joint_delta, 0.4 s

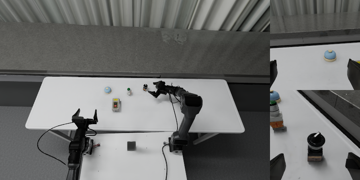R joints -3 111 -53 -82 -53 36, 402 -167 83, 51 74 -44, 83 -55 6, 77. L joints -1 0 3 -7 12 5, 184 277 174, 99 -6 -14, -7 -99 -7, 100. Camera -170 -17 1029, 51 -2 -86, -3 -100 0

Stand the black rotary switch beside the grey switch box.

R494514500536452499501
